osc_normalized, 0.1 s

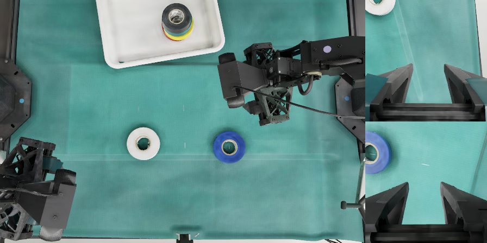R -8 -129 108, -4 26 -96, 98 19 0, 39. L -195 238 178, -4 -23 -97, -98 20 -1, 39. Camera -159 15 769, 14 -1 -99, 0 -100 1

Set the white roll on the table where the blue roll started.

done
